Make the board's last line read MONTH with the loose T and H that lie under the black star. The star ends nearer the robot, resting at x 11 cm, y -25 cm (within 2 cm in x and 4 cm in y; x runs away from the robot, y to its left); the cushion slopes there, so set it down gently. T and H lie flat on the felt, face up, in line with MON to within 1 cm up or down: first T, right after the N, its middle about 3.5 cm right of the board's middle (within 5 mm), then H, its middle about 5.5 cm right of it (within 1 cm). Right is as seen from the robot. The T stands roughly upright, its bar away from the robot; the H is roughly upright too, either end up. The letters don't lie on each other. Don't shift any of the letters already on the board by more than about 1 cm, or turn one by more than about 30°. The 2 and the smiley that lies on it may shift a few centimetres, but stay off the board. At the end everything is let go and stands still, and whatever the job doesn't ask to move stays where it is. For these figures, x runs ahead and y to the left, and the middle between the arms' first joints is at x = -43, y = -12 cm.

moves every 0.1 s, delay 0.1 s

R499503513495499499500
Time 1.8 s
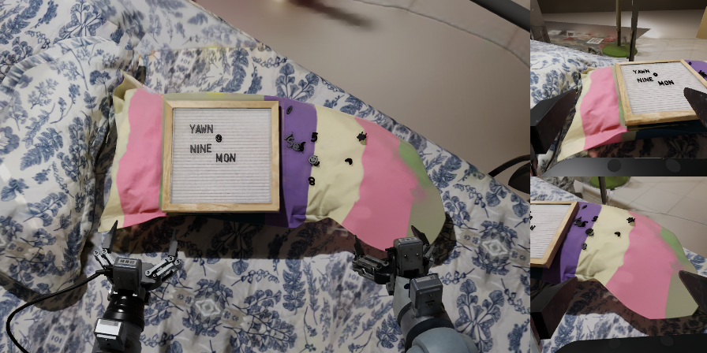C572 R550809328485557580599503517102e590753186 L448803330511522597599498489102e431753173

R497505527489498497500
R496502548485496496500
R494503558482496495500e585472641
R500506564479494490500e584441667
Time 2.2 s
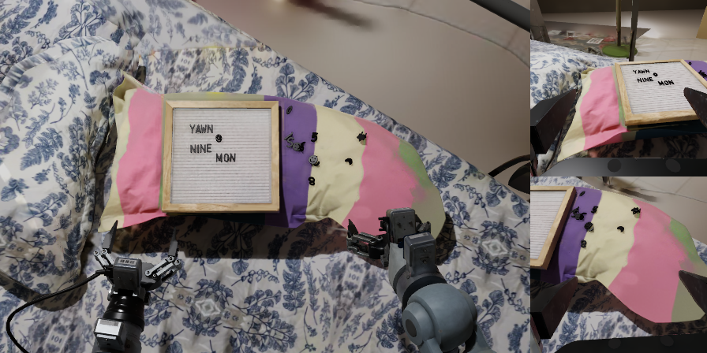C572 R548812341483572567598505519102e599752210 L448803330511522597599498489102e431753173

R501511565476493489500e554420673
R511514570476494487500e524406666
R519515575477496486500e495397656
R526515572484499487500e480417621
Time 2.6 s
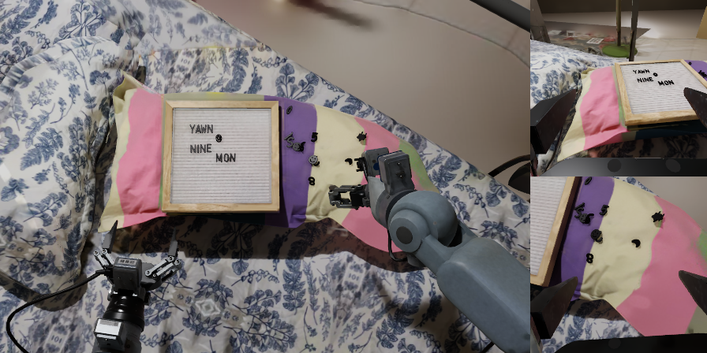C572 R539818356480588544596508528102e613734256 L448803330511522597599498489102e431753173

R531513571491501488500e471439588
R528507556498502491500e475464550
R515508528500501496500
R504507507
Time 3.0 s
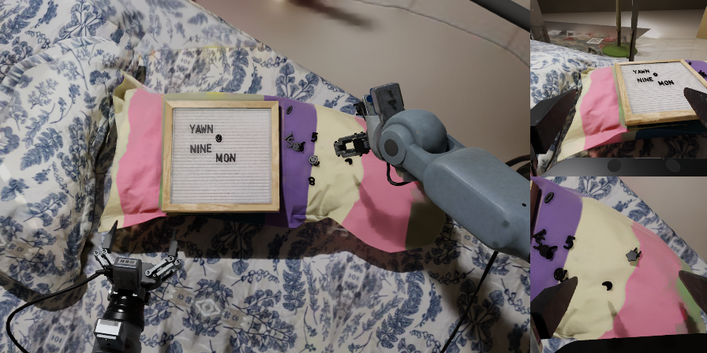C572 R546822375489592537596501527102e607718281 L448803330511522597599498489102e431753173

R501503503
hold
hold
hold
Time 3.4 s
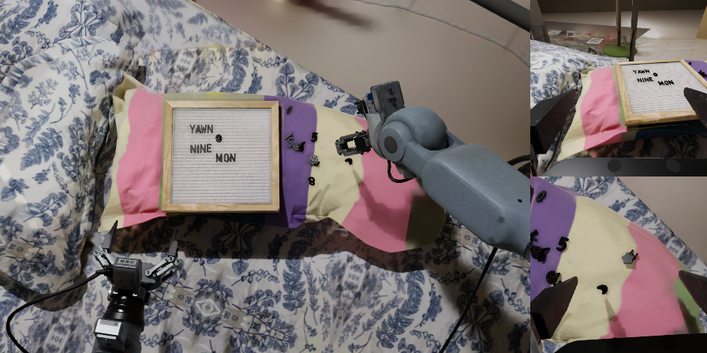C572 R547823376490593536596500527102e605717283 L448803330511522597599498489102e431753173

hold
R499502504498495498460
R500505507496490497460
R502506510495488495460
R508506511495488493460e474466531
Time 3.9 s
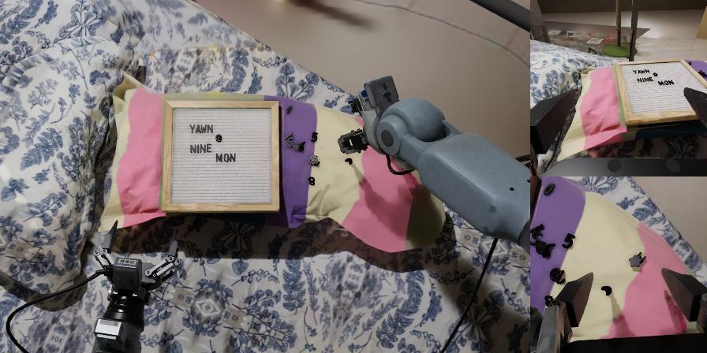C572 R545825377487594530592500538061e601712288 L448803330511522597599498489102e431753173

R507503508497493495462
R508503508499495496474
R505506504497493496489e482487513
R502506504497492496500e477485516
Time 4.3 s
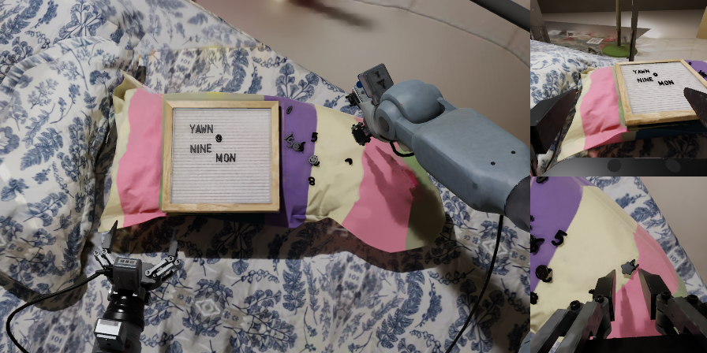C572 R546827379489596524588498548024e594705296 L448803330511522597599498489102e431753173

R504504506498494496500
R507506504498495496500
R504506501498496497500
R501503500e489492506
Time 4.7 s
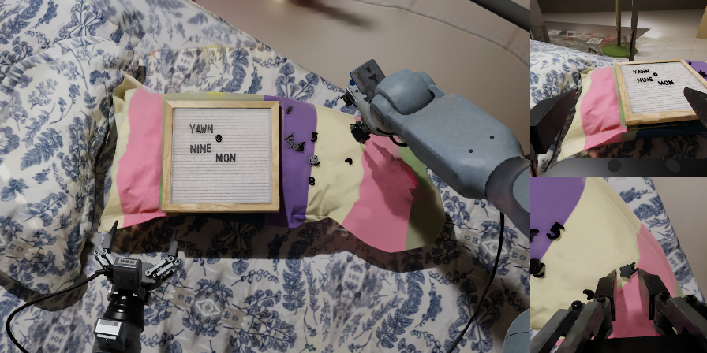C572 R546829380491597521583495556024e587702300 L448803330511522597599498489102e431753173

R502501500e493492505
R503499501
R502499501
hold
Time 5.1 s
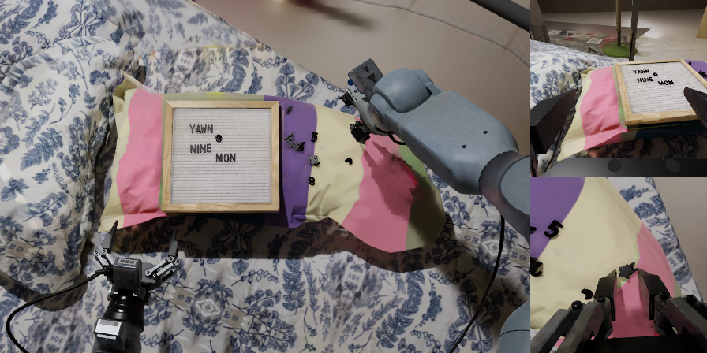C572 R546829381492597521583495556024e585700301 L448803330511522597599498489102e431753173

hold
hold
R502504499500500499500
R502506499501499498500
R500507499
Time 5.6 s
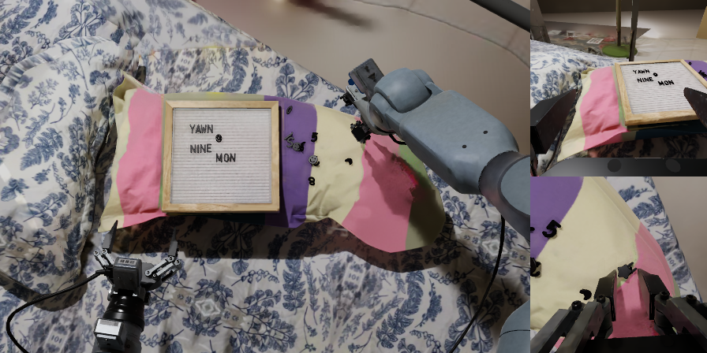C572 R547830381493597521583494556024e584700301 L448803330511522597599498489102e431753173

R497507498e490494505
R498505499e489492506
R502502501
R502500502
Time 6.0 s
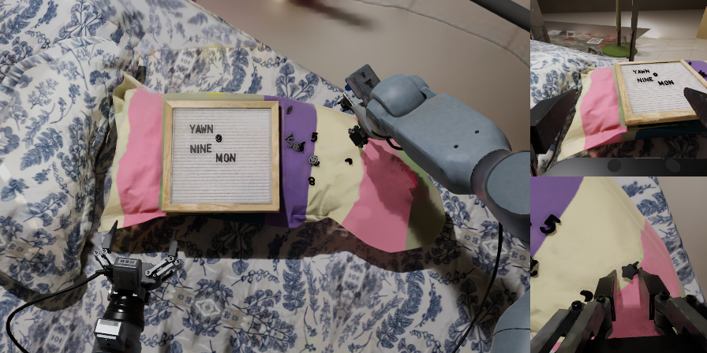C572 R547832380494598521582493556024e582699303 L448803330511522597599498489102e431753173

hold
R498500501500500500488e494494503
R498500501500500500488e494494503
R500499502501499500491
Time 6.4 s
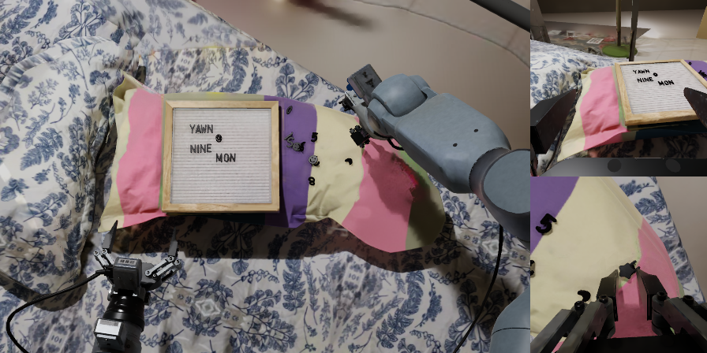C572 R547832380494598521582493556015e581699303 L448803330511522597599498489102e431753173

hold
hold
hold
R498498499
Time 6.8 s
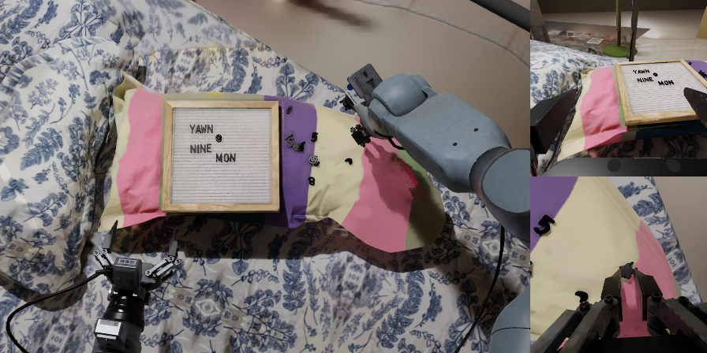C572 R547832380493597521582493556015e581698303 L448803330511522597599498489102e431753173

R498495499
R499490500
R502487501e498483504
R502491501e496486503
